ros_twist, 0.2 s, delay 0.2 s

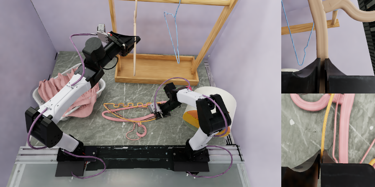R 204 -127 41, -27 65 -71, 92 40 2, 5. L 376 6 479, 74 -65 17, -24 -3 97, 8. Camera -186 10 966, 52 -4 -86, 0 -100 4

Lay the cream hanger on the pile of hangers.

right_twist: {linear: {x: -0.003, y: 0.001, z: -0.015}, angular: {x: 0.01, y: 0.02, z: 0.00}}
right_gripper: {position: 0.000}
left_twist: {linear: {x: 0.000, y: 0.000, z: 0.000}, angular: {x: 0.00, y: 0.00, z: 0.00}}
left_gripper: {position: 0.000}
